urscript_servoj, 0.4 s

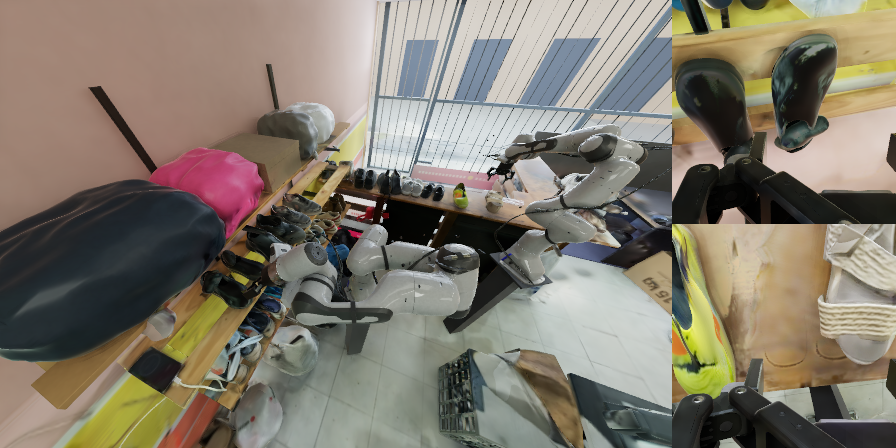R joints -79 18 60 -116 -19 124 -151, 539 -693 216, 0 0 -100, -64 -77 0, 89. L joints 48 -74 67 -159 68 146 9, -76 930 335, 25 70 -67, -85 49 20, 88. Camera -481 698 968, 72 -13 -69, -18 -98 0
servoj([-1.3775, 0.3175, 1.0526, -2.0228, -0.3270, 2.1596, -2.6303]) # right
rq_move(0) # right
servoj([0.8392, -1.2851, 1.1734, -2.7822, 1.1810, 2.5399, 0.1508]) # left
rq_move(2) # left

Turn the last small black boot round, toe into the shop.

servoj([0.8359, -1.2956, 1.1738, -2.7742, 1.1791, 2.5303, 0.1578]) # left
rq_move(1) # left
